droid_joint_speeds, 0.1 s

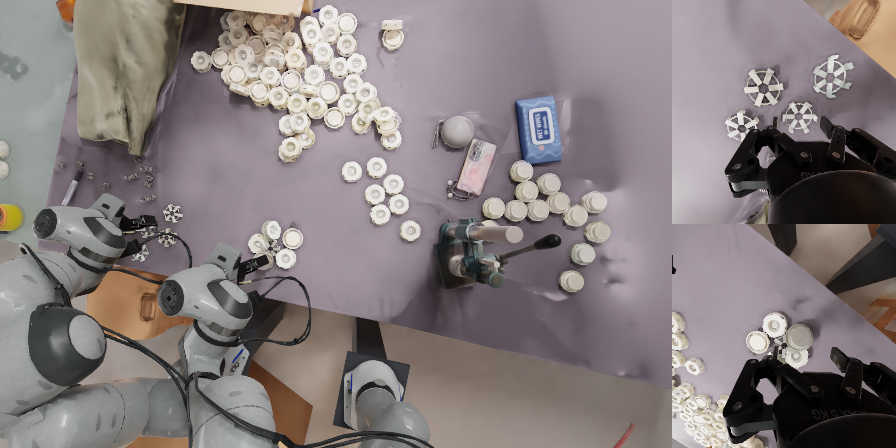R joints 68 15 -11 -130 -9 140 32, 299 176 99, 9 -14 -99, -55 82 -16, 87. L joints 9 23 31 -140 -28 157 35, 332 582 18, -3 1 -100, -50 87 2, 76. Camera 469 -99 1025, 0 6 -100, 19 -98 -6

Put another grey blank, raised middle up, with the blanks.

[-0.06, 0.31, 0.02, -0.01, 0.01, 0.32, 0.02, 0.00, -0.39, -0.58, 0.53, -0.11, 0.75, -0.37, -0.52, 0.14]
